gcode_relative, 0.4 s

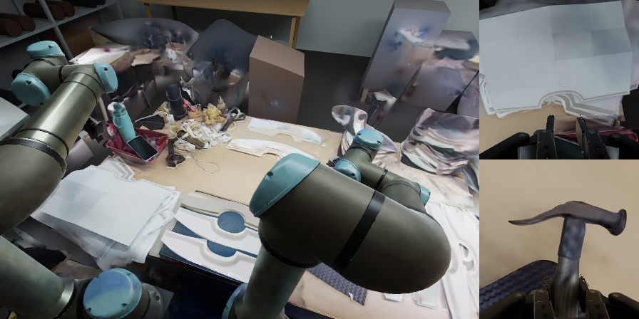R 532 -321 103, -1 0 -100, 68 -73 -1, 33. L 409 580 304, 2 0 -100, 18 98 0, 28. Camera -68 -112 866, 66 20 -72, 29 -96 0

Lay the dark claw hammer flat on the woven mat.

T1 G91 G1 X-89.9 Y-27.6 Z-19.9 A-0.3 B-0.1 C6.3 S0.4
T2 G91 G1 X0.0 Y0.0 Z0.0 A0.0 B0.0 C0.0 S27.9
